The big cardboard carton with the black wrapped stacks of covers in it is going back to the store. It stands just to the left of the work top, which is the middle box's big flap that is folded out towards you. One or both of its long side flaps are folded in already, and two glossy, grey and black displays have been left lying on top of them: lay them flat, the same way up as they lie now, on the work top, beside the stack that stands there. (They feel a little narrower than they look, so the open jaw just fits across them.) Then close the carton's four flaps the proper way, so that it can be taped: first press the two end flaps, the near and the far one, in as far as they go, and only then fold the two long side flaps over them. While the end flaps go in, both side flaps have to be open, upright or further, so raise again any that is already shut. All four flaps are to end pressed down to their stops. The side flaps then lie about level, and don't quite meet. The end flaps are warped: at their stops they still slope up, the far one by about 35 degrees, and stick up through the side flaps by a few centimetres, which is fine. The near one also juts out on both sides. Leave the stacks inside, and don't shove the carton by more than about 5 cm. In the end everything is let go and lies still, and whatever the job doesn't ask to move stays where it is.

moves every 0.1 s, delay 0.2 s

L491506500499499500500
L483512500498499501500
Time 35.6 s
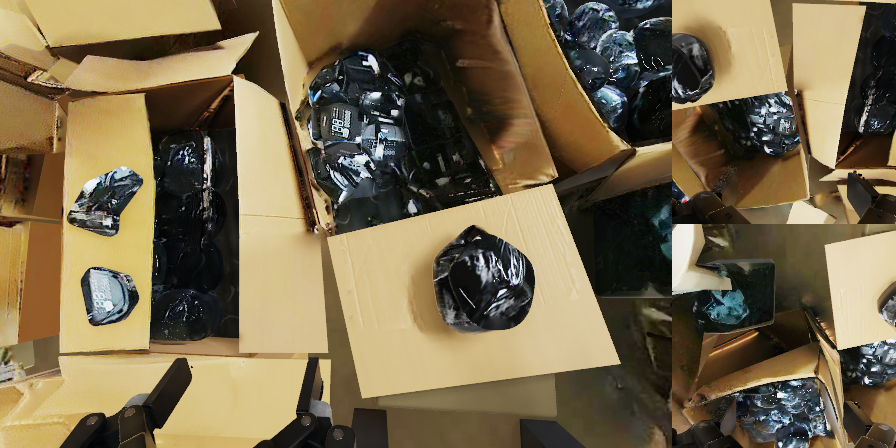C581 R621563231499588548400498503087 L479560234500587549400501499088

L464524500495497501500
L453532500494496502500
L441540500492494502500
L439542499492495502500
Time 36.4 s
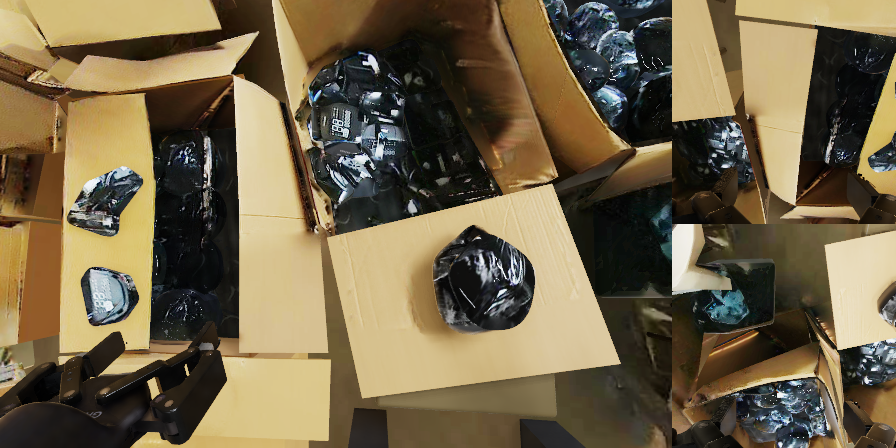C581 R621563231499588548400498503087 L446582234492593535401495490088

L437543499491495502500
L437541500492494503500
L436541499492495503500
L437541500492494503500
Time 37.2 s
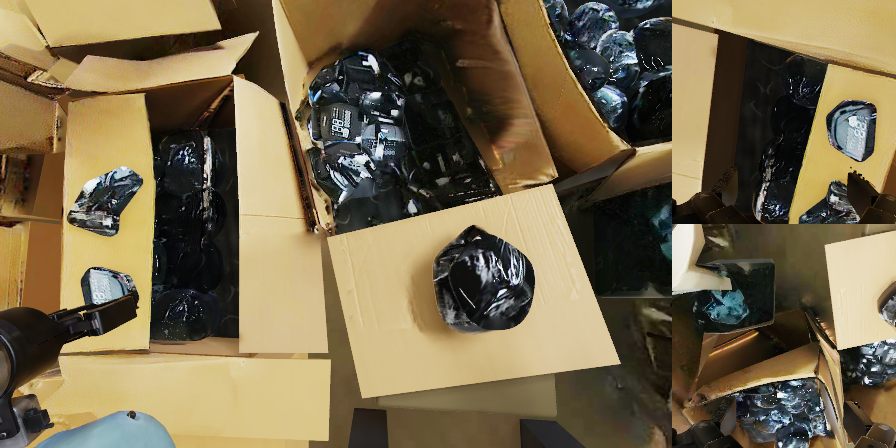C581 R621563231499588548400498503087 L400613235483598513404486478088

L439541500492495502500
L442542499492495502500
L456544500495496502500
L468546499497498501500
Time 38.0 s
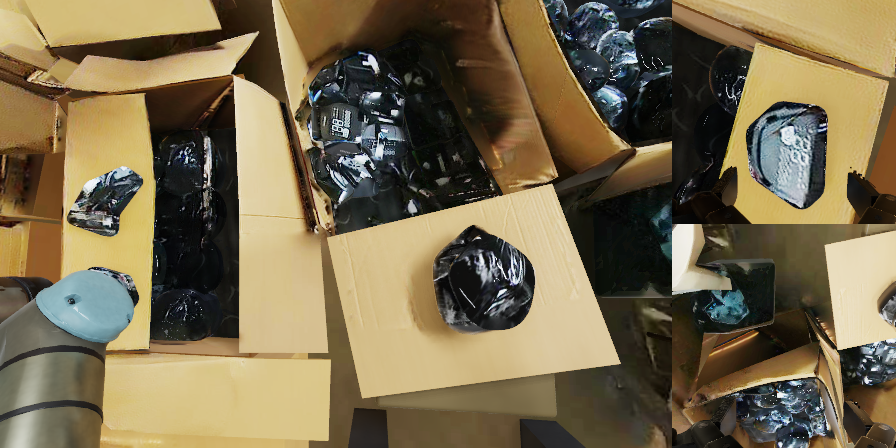C581 R621563231499588548400498503087 L369642236478598499406479472088

hold
hold
L498508499
L496516499500500501500
L495523498
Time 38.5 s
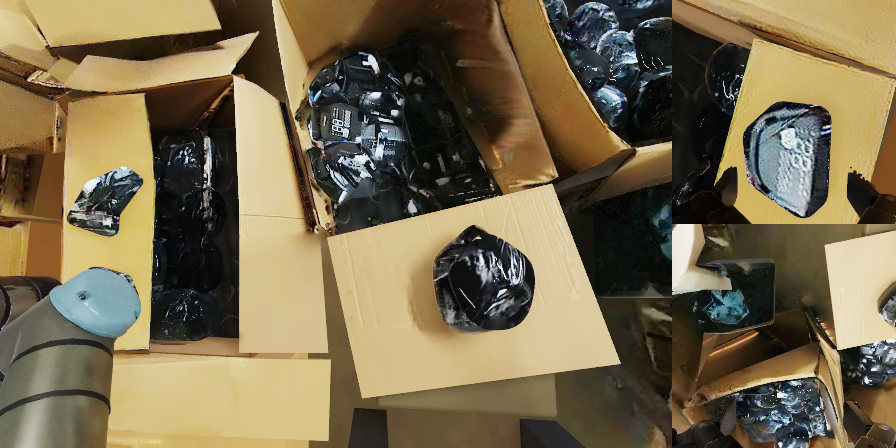C581 R621563231499588548400498503087 L369644236478598499406479472088

L495523498500501501500
L495521498
L496518499
L497515499
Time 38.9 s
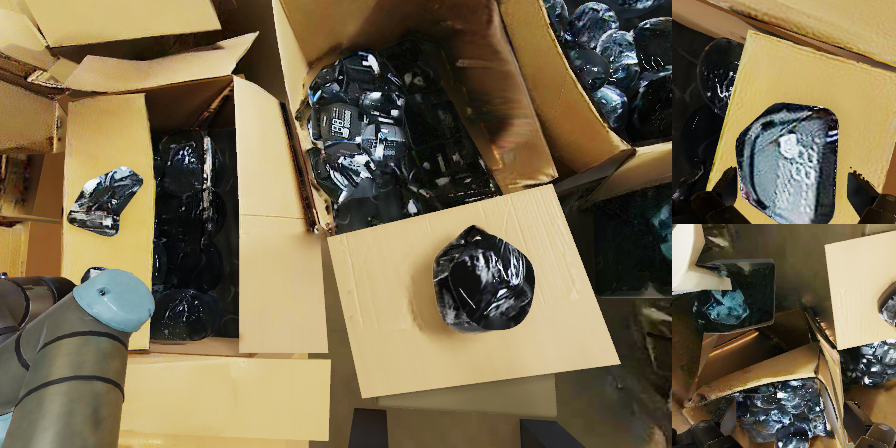C581 R621563231499588548400498503087 L367652235477597499406478473088

L497514499
L498509499500500500460
L499504500500500500460
L500501500500500500460
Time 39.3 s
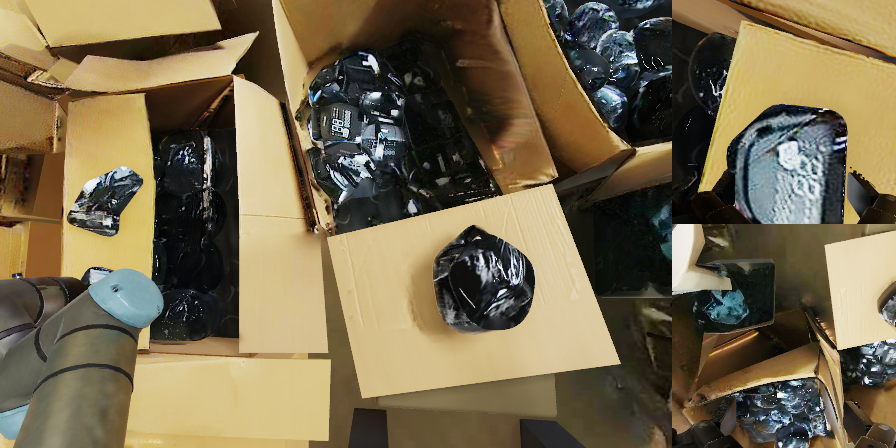C581 R621563231499588548400498503087 L366657235477597499406478473087

L500500500500500500472
L500500500500500500477
L500500500500500500477
L500500500500500500477
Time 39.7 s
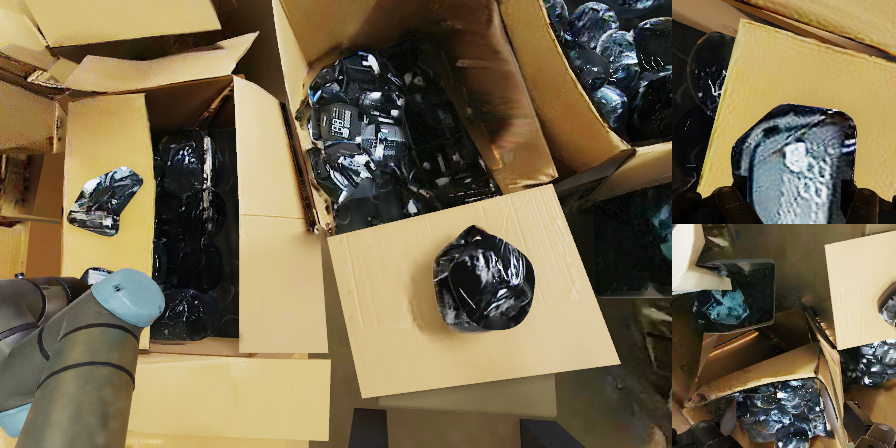C581 R621563231499588548400498503087 L366657235477597499406478473068

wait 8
L500490500
L500479500
L503459500
L506448500
L527455497
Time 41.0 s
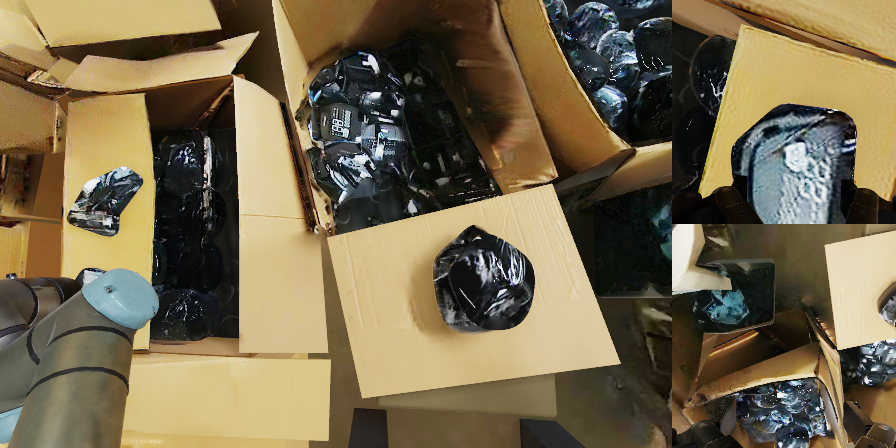C581 R621563231499588548400498503087 L366651235478597499406478473068

L545470495500500498490
L565488492500500497490
L571494491500500496490
L576500490500500497490
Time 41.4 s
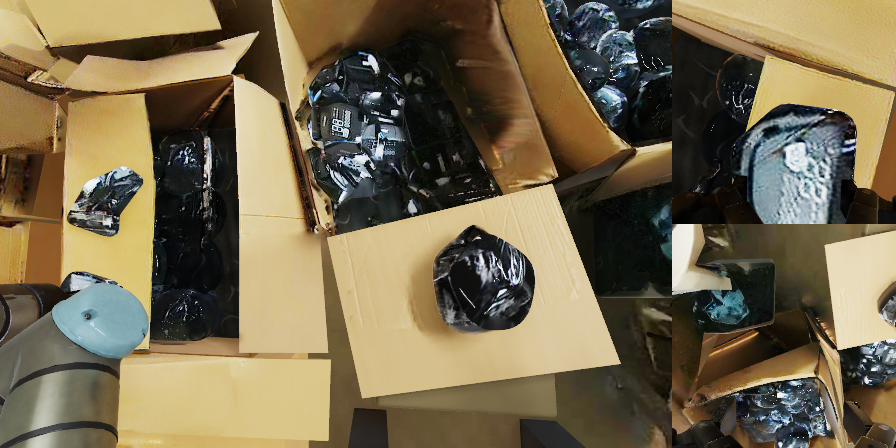C581 R621563231499588548400498503087 L380638233479598499406480473068

L576499490501500496490
L575499490501500496490
L576499489501500496490
L576500490500500497490
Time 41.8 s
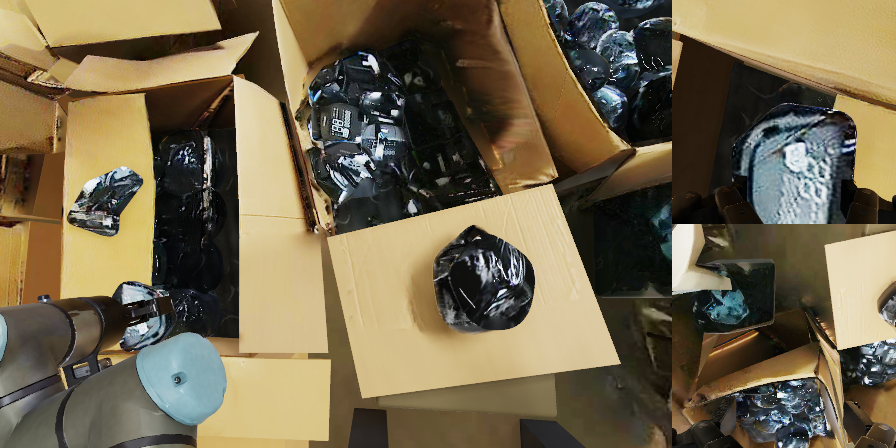C581 R621563231499588548400498503087 L407638228484599499405485473068

L576500490500500497490
L575500490500500497490
L575500489500500496490
L576500489500499496490
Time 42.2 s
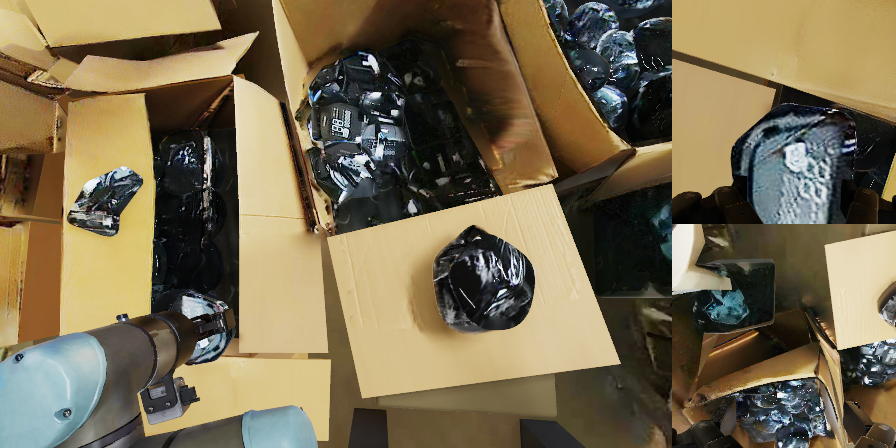C581 R621563231499588548400498503087 L435638224488599499404488473068

L576500490500499496490
L576500490501500496490
L575500490501500496490
L575500489500500496490
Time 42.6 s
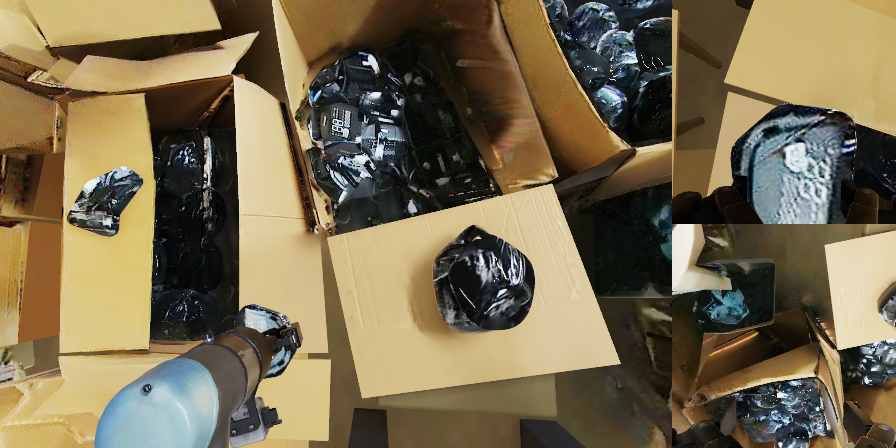C581 R621563231499588548400498503087 L462638219493600499404493472068

L575500489500500497490
L573502489500500497490
L570503490500500497490
L549517492
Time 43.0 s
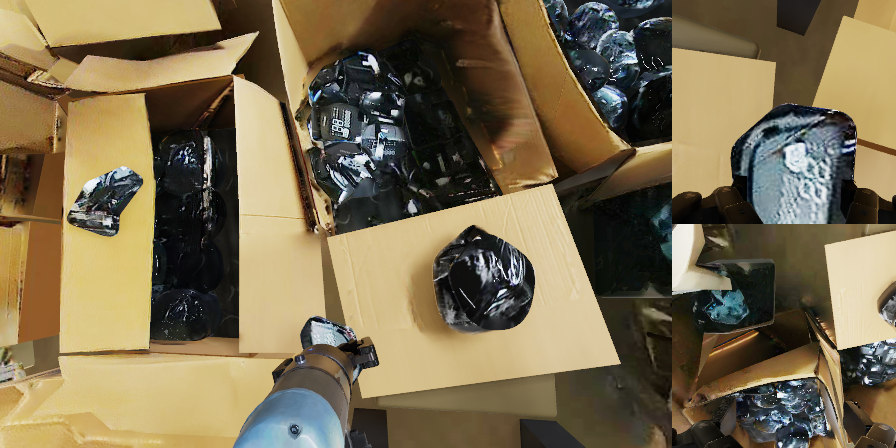C581 R621563231499588548400498503087 L490639214497600500404497473068

L531529495
L511535498
L505530499
L500523500
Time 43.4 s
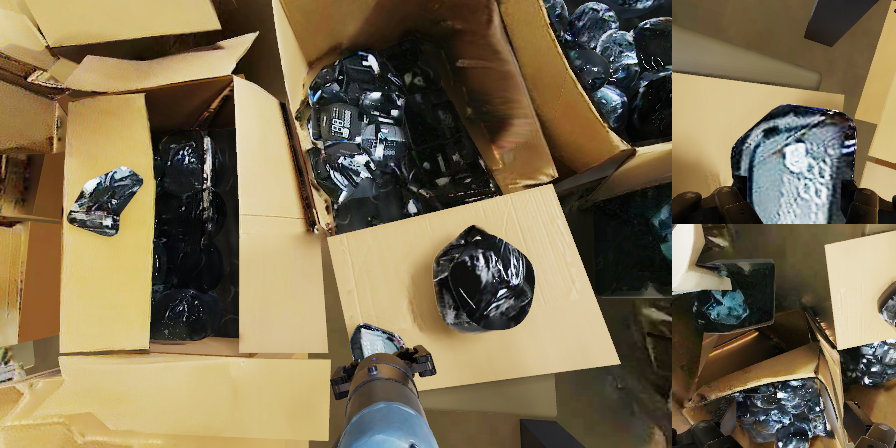C581 R621563231499588548400498503087 L503647212499600499404499472068

L500518499
L500509500
L500504499
hold
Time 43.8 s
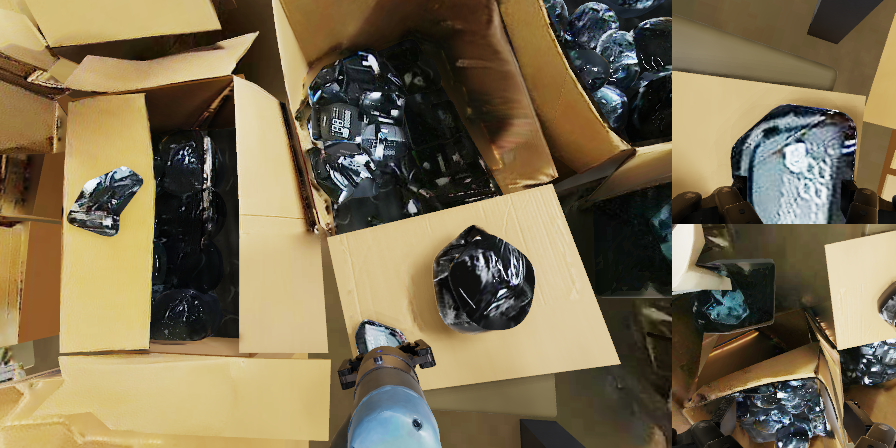C581 R621563231499588548400498503087 L503654212499600499404499472068

hold
L500501499500500499521
L500501499500500499521
L500501499500500499521
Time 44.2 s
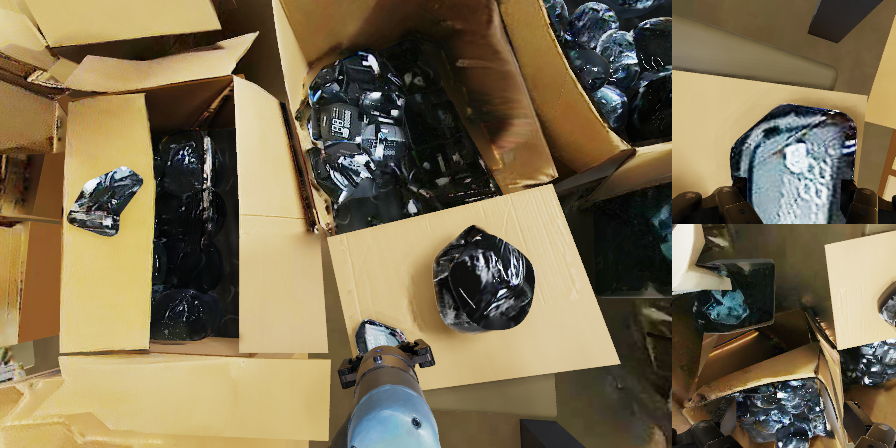C581 R621563231499588548400498503087 L503654212499600500404499472067

L500500500500500500514
L500489500
L500478500
L498458502
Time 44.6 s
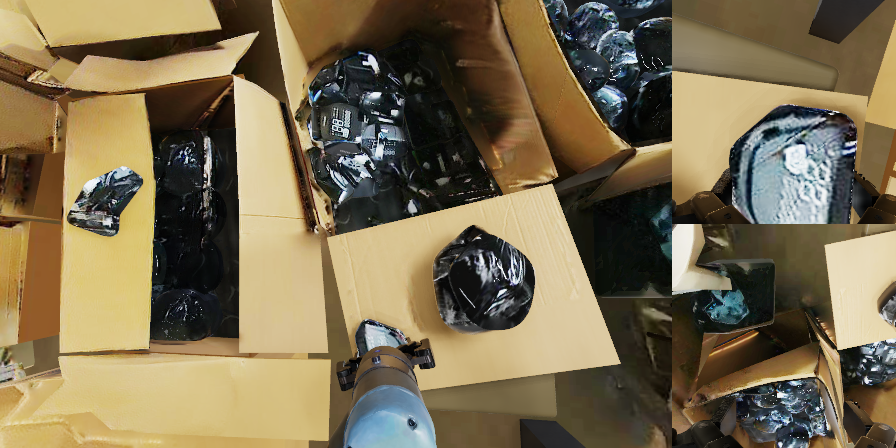C581 R621563231499588548400498503087 L503654212500600499404499472088

L495446503
L479450511500503501500
L464464518500505502500
L444484527499508502500
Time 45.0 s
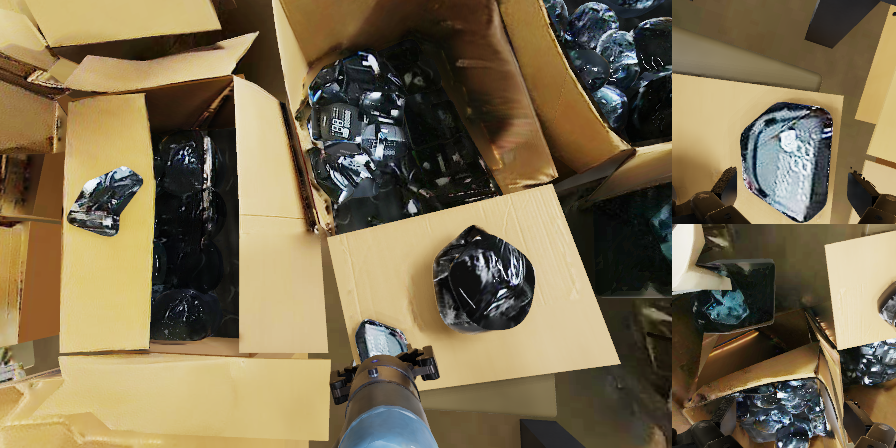C581 R621563231499588548400498503087 L501636213499600499404499473088

L436493532499509502500
L430500534499509503500
L431499535499509503500
L431499534499509503500
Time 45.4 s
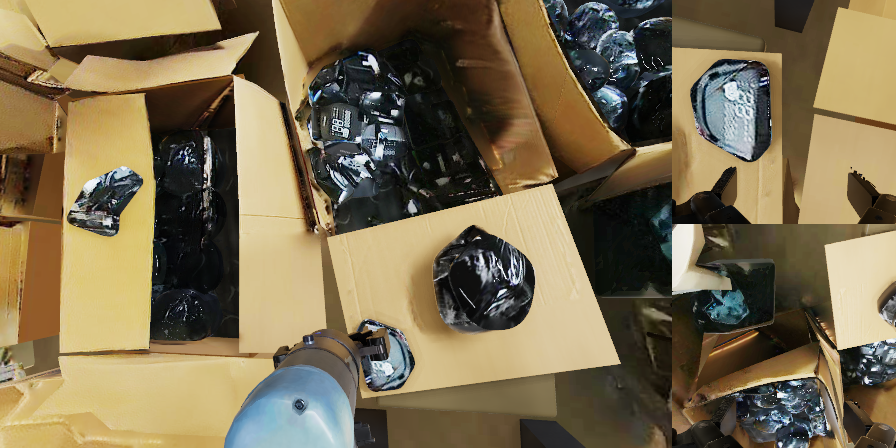C581 R621563231499588548400498503087 L479633224496600498401496484088

L431499535499510503500
L431500534499509503500
L430499534499509503500
L430500534499509502500
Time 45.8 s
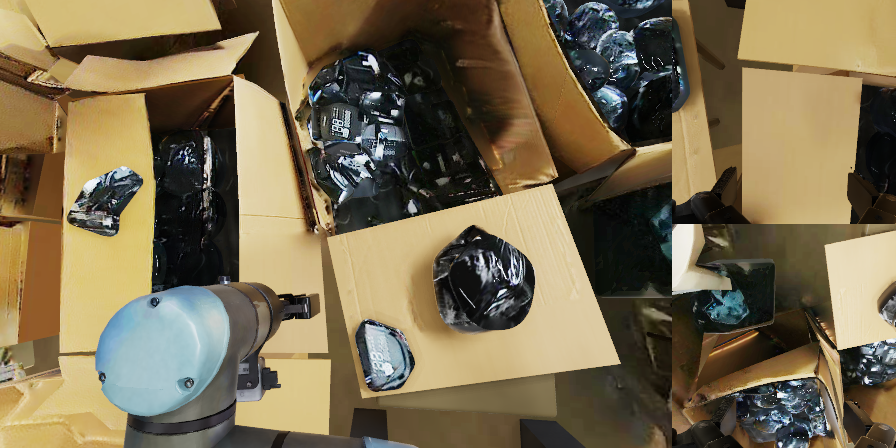C581 R621563231499588548400498503087 L455632238492600498400492496088

L430499534499510503500
L431500535499509503500
L430499534499509503500
L430500534499509503500
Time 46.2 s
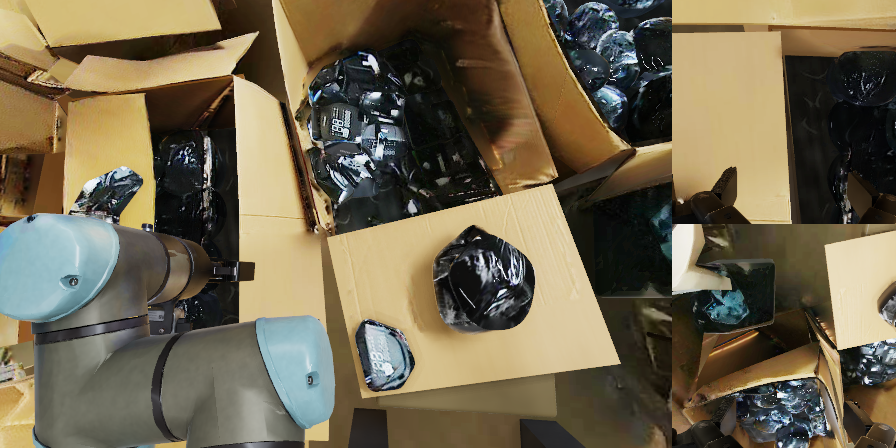C581 R621563231499588548400498503087 L430632251488599497401488508088

L430499534499510503500
L431500534499510503500
L430500534499509502500
L430500534498509503500
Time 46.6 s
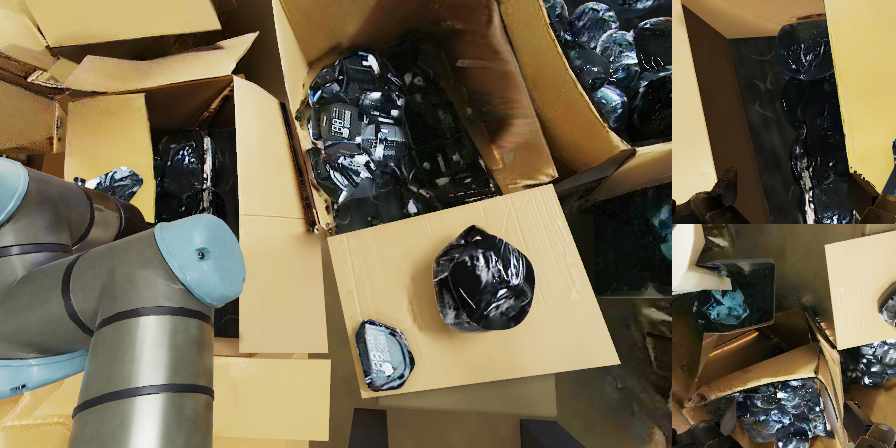C581 R621563231499588548400498503087 L405632264484599498403485520088

L430500534498509503500
L433501532499509503500
L435504530499509502500
L451517521499506502500
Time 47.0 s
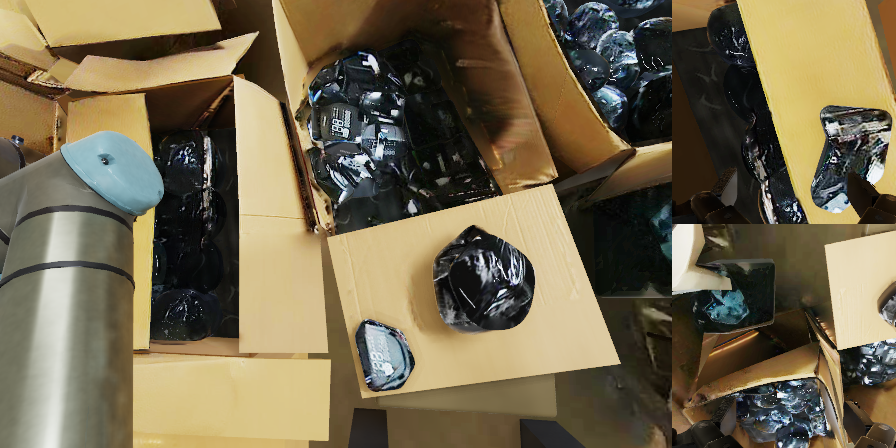C581 R621563231499588548400498503087 L380632277480598498407482531088

L465529513499504501500
L483533504
L488527502
L496515500
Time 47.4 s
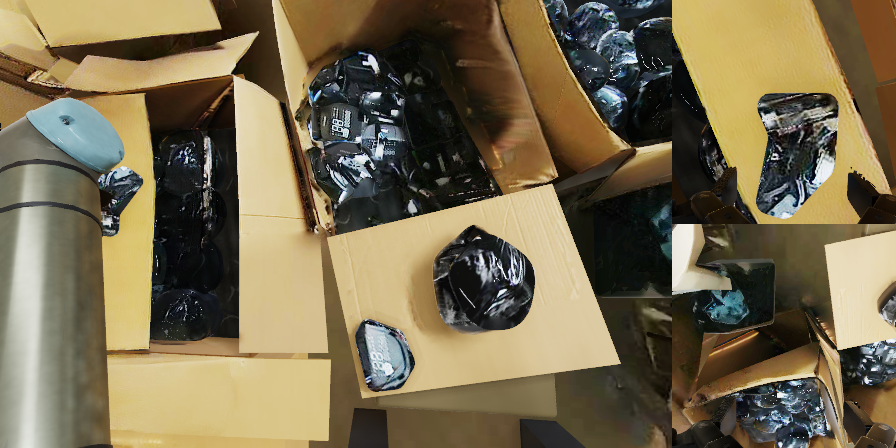C581 R621563231499588548400498503087 L366641284479598498409481537088

L498508499
hold
hold
hold
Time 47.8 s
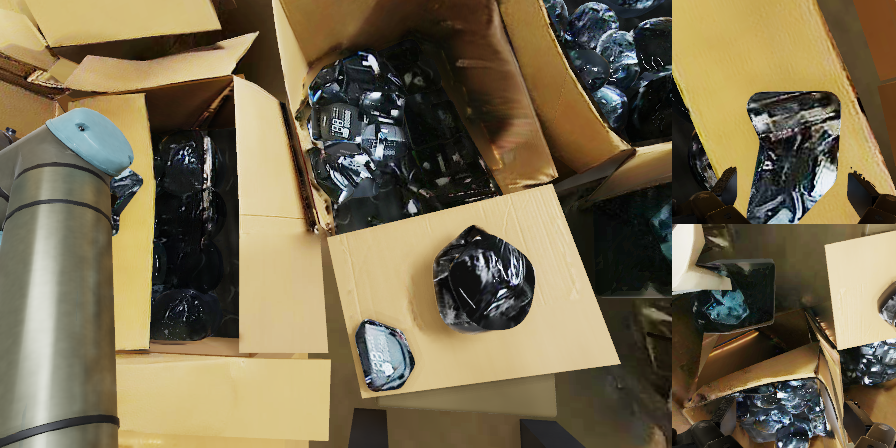C581 R621563231499588548400498503087 L365644284479598499409481537088

hold
L498511500
L497522500500499501500
L496528500
L496525500
L496520500
L496519499
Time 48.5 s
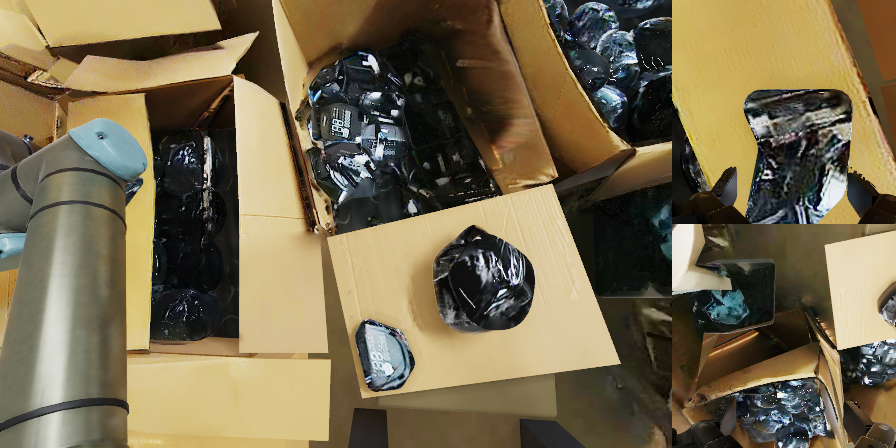C581 R621563231499588548400498503087 L364652284478598499409480536088

L498511499500500500460
L499505500500500500460
L500500500500500500460
L500500500500500500472
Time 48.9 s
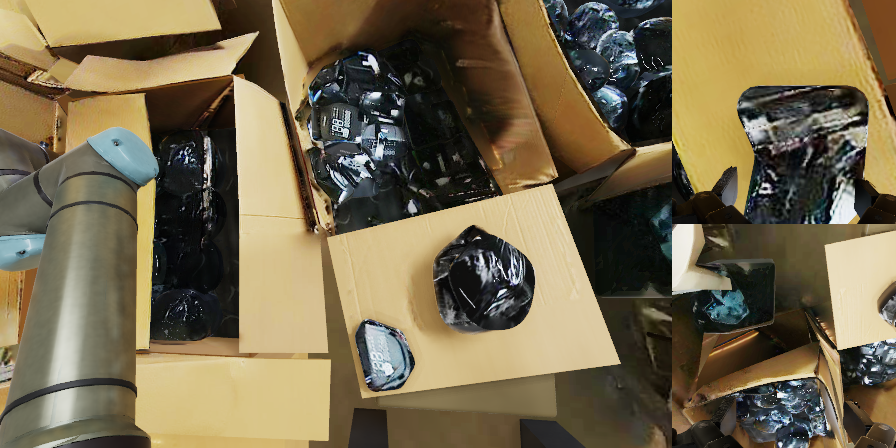C581 R621563231499588548400498503087 L363657284478598499409480536072

L499500500500500500481
L499500500500500500481
L499500500500500500481
hold
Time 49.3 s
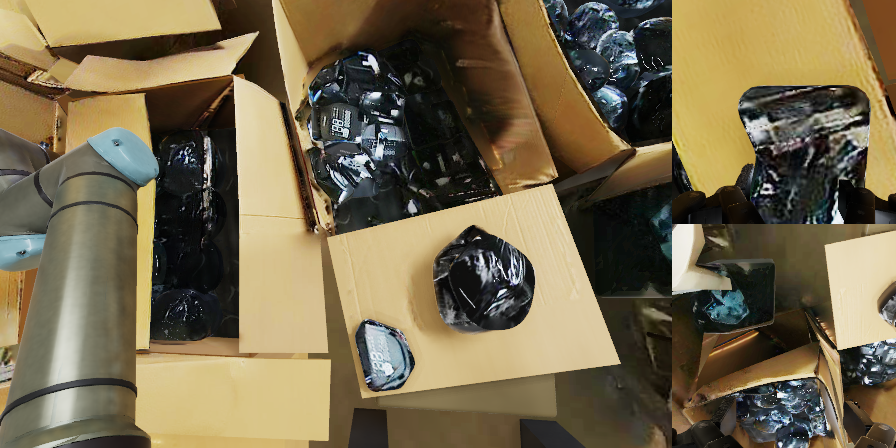C581 R621563231499588548400498503087 L362657284478598499409480536064

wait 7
L500489500
L500478500
L505458500
L509446499
L531454495501499499490
L549471490501498498490
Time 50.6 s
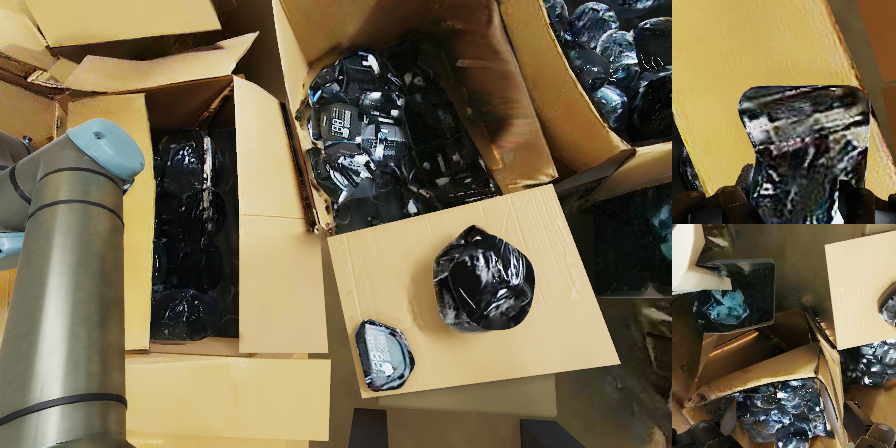C581 R621563231499588548400498503087 L364646283478598498409480536064

L569490486501497497490
L573495485501497497490
L577499484501497497490
L577498484501498497490
